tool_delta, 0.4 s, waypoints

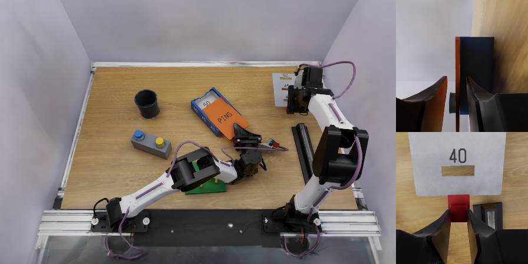R 366 870 591, 4 82 57, 100 0 -6, 22. L 151 924 536, 0 0 100, 1 100 1, 25. Camera 979, -1 87 49, 100 1 0

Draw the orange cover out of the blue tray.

R500500500500500500478 L504502500499502502501
